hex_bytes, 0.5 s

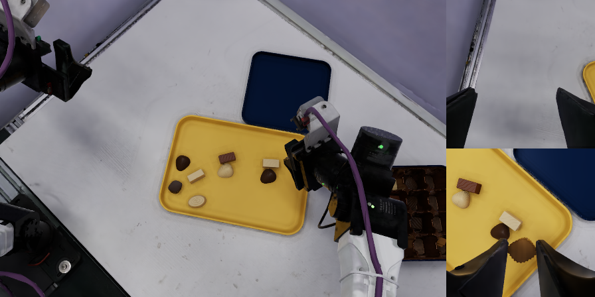R 126 654 175, -43 64 63, 86 7 51, 30. L -282 539 324, 44 51 73, 86 0 -52, 86. Camera 762, -2 96 28, 100 2 0

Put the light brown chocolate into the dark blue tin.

77AB0163148A88EA84C71800800800800800800000
